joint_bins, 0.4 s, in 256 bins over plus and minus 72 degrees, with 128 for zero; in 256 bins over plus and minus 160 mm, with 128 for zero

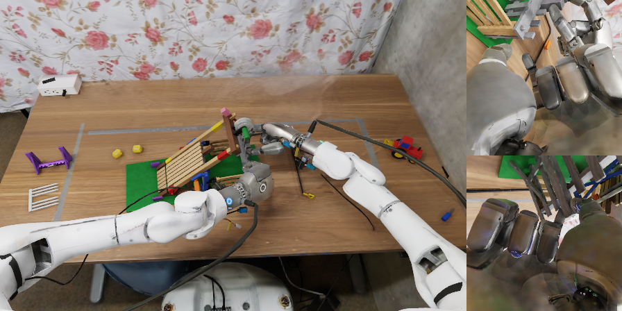R joints -37 -47 -35 -84 -3 17 14, 589 -83 120, -2 75 -66, -100 -4 -1, 10, tips -39 -155 235, -39 -174 237, -19 -148 138, 2 -149 134, 22 -157 126. L joints 8 43 89 -118 95 3 -26, 484 -95 97, 76 10 -64, 38 -87 31, 18, tips -69 155 224, -68 180 224, -35 155 127, -17 158 124, 2 165 116. Camera 33 -8 896, 56 -3 -83, -6 -100 0

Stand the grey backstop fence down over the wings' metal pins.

128 128 128 129 128 128 129 52 126 131 130 128 127 128 128 128 128 128 128 128 128 128 128 130 138 126 122 125 134 134 55 128 128 128 128 128 128 128 128 128 128 128 128 128 128 128
